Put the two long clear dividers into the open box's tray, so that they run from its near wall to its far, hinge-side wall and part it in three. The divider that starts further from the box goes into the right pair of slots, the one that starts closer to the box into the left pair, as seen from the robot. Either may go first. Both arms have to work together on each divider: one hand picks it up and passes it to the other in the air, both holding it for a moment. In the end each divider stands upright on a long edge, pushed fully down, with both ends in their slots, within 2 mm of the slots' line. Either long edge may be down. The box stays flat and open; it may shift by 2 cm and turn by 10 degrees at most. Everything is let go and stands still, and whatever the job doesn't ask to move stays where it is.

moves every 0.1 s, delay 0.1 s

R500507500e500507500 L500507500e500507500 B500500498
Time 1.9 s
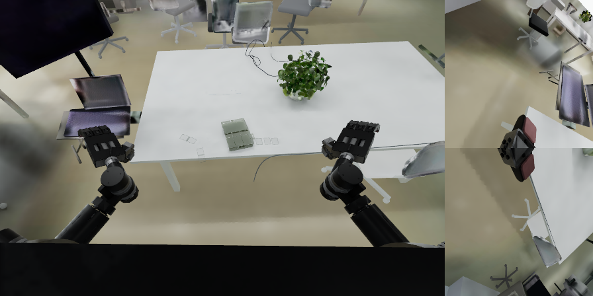C555 R624693380487560579599507511117e619652260 L372696380516563576598495483122e375652264 E500554

R500514500e500514500 L500514500e500514500
R500517500e500518500 L500518500e500518500
R500517500e500518500 L500518500e500518500
R500518500e500517500 L500517500e500517500
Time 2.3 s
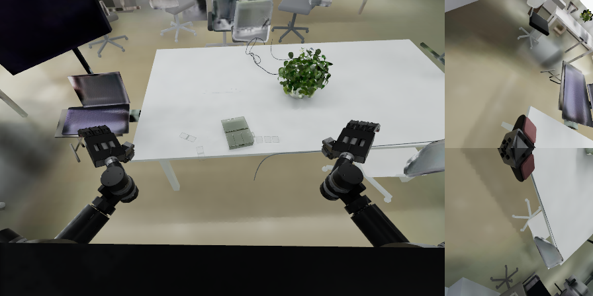C554 R626692380487560579599507511117e621650260 L373695381516563576598495483122e376650265 E500554

R500518500e500517501 L500517500e500517500
R500517500e500517500 L500517500e500517500
R500517500e500518500 L500518500e500518500
R499517501e500518501 L500518500e500518500
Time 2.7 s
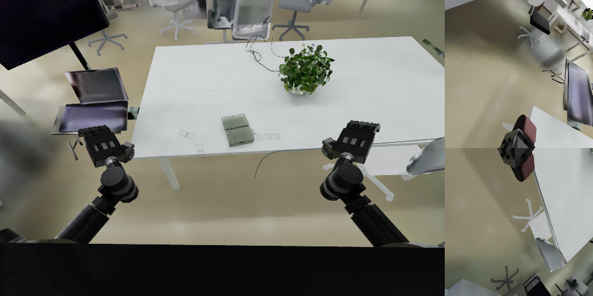C556 R625696375487560579599507511117e620654256 L372699377516563576598496483122e375654260 E500554

R499518501e500517501 L500517500e500517500
R500518500e500517500 L500517500e500517500
R500517500e500517499 L500517500e500517500
R500517500e500518500 L500518500e500518500
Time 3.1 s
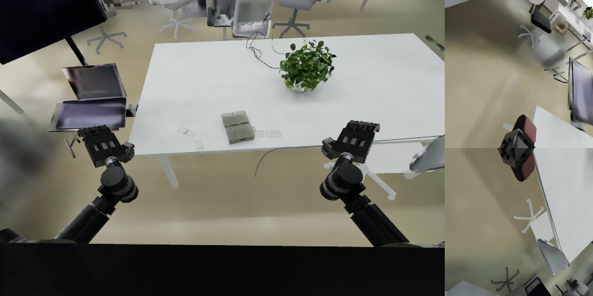C555 R626692379487560579599507511117e621650259 L373695379516563576599496483122e377650262 E500554

R500517500e500518500 L500518500e500518500
R500518500e500517500 L500517500e500517500
R500518500e500517500 L500517500e500517500
R500517500e500517500 L500518500e500517500
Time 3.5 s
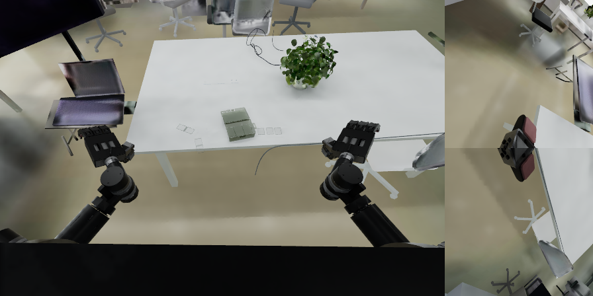C556 R626699376486560579599507512117e622657257 L373702373515563576599496485122e378657257 E500554

R500517500e500518500 L500518500e500518500
R500517500e500518500 L501517500e500518500
R500518500e500517500 L501517500e500517500
R500518500e500517500 L500517500e500517500
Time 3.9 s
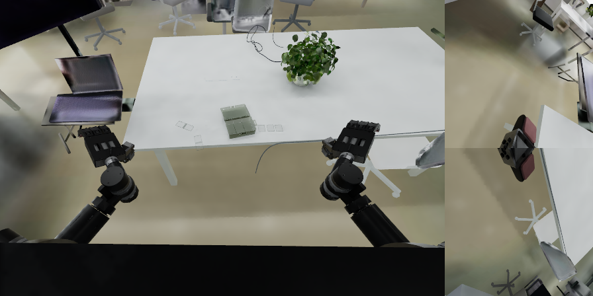C555 R625693380486560579599507513117e622651260 L372696376515563576599496485122e378651260 E500554

R500517500e500517500 L500517500e500517500
R500517500e500517500 L500518500e500517500
R499511500e500511500 L500512500e500512500
R500506500e500506500 L500505500e500506500
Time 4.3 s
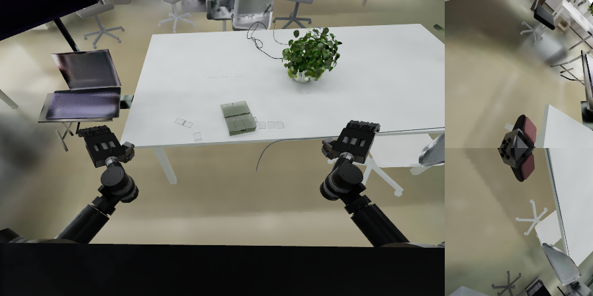C555 R625691381487560579599507511117e620648261 L372694381516563576599495483122e376648264 E500554

R500503500e500504500 L500502500e500504500
R500503500e500505500 L500503500e500505500
R500503500e501506500 L500503500e499506500
R500503500e500504500 L500503500e500504500
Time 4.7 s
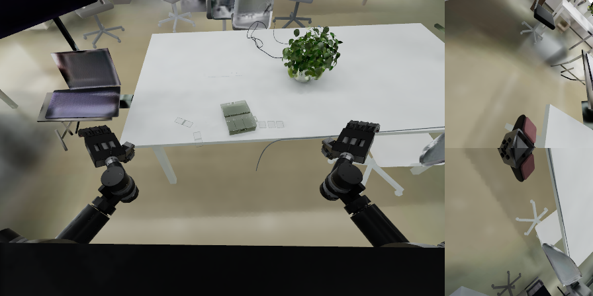C555 R632692380487560579599507511117e626649261 L379695381516563576598496483122e382650265 E500554

R500502500e500503500 L500502500e500503500
R500503500e500504500 L500503500e500504500
R500503500e500505500 L500503500e499505500
R499503500e501506500 L500503500e499506500
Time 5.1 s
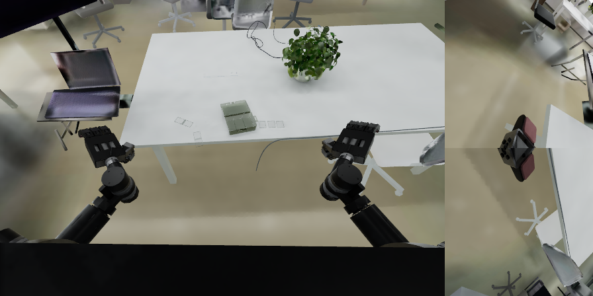C555 R632692380487560579599507511117e626649261 L379695381516564576598496483122e382650265 E500554

R500504500e501504501 L500504500e500505500
R500503500e500504500 L500503500e500504500
R500503500e500505500 L500502500e499505500
R500503500e501506500 L500502500e499506500
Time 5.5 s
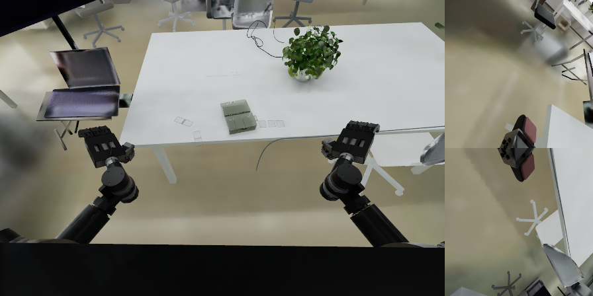C555 R632692380487560579599507511117e626649261 L379695381516564576598496483122e382650265 E500554

R500503500e500504500 L500504500e500504500
R500502500e500503500 L500503500e500503500
Re500503500 Le500503500
Re501503500 Le499503500
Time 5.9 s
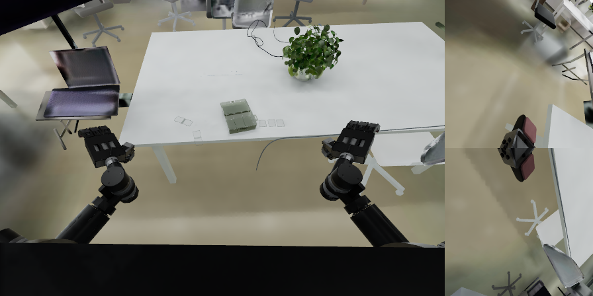C555 R625693380486560579599507512117e621651260 L372696378515564576599495484122e377651262 E500554

Re501503500 Le499503500
Re500503500 Le500503500
Re501503500 Le499503500
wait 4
R495499497498499503494 L504501499500499499491
R490498494496498505494 L507501497499499497491
R489497494497498506500 L508501497499499497500
R489496494497498506500 L508502498499499497500
